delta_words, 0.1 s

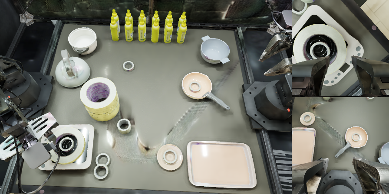R 340 462 351, -51 86 0, 0 0 100, 43. L -286 627 162, 12 98 -17, -73 -3 -68, 37. Camera 730, 1 88 48, 100 -2 0

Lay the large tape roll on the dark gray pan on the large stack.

R right 0 tipaway 0 open 1 L down 7 near 4 ccw 1 open 1
